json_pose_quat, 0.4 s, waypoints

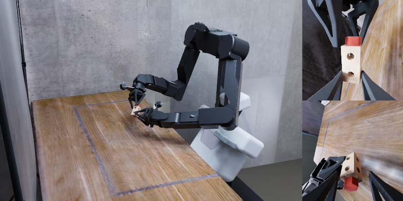R 462 -18 148, 39 71 -58, 22 -69 -69, 51. L 467 40 114, 65 -76 -1, -42 -35 -83, 31. Camera 999 1681 824, -33 -88 -34, -94 35 0
{"right": {"position": [0.462, -0.018, 0.148], "rotation": [0.394, -0.890, -0.021, -0.231], "gripper": 0.051}, "left": {"position": [0.467, 0.040, 0.114], "rotation": [0.043, -0.427, 0.567, -0.703], "gripper": 0.031}}

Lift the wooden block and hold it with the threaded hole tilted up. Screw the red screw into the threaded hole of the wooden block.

{"right": {"position": [0.441, -0.017, 0.145], "rotation": [0.332, -0.846, -0.199, -0.367], "gripper": 0.054}, "left": {"position": [0.470, 0.048, 0.106], "rotation": [0.049, -0.434, 0.570, -0.696], "gripper": 0.000}}
